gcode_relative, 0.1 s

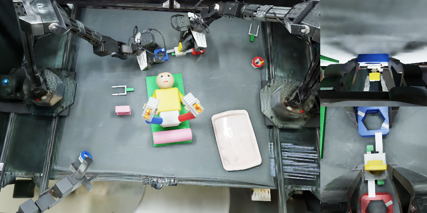R 216 -49 53, -17 53 -83, 97 25 -3, 29. L 193 34 12, 22 -83 -51, 97 25 1, 53. Camera -292 25 909, 28 0 -96, 5 -100 1

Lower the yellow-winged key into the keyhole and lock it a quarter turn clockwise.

T1 G91 G1 X0.5 Y0.2 Z-0.2 A0.0 B0.0 C0.0 S0.0
T2 G91 G1 X0.0 Y0.0 Z0.0 A0.0 B0.0 C0.0 S12.2
